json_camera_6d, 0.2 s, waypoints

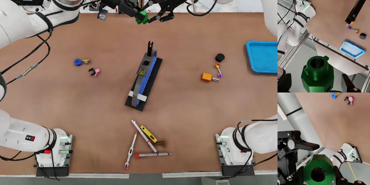R 34 -322 686, -85 42 33, 53 65 55, 51. L 20 -318 686, 87 37 31, -1 -63 78, 85. Camera 1046, 0 -36 -93
{"right": {"position": [0.034, -0.322, 0.686], "rotation": [-0.014, -0.638, 0.770, 0.529, 0.649, 0.547], "gripper": 0.051}, "left": {"position": [0.020, -0.318, 0.686], "rotation": [-0.486, 0.683, 0.545, -0.009, -0.628, 0.778], "gripper": 0.085}}

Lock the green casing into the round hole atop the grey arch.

{"right": {"position": [0.033, -0.322, 0.682], "rotation": [-0.013, -0.630, 0.777, 0.518, 0.660, 0.544], "gripper": 0.011}, "left": {"position": [0.020, -0.318, 0.686], "rotation": [-0.485, 0.683, 0.545, -0.009, -0.628, 0.779], "gripper": 0.085}}
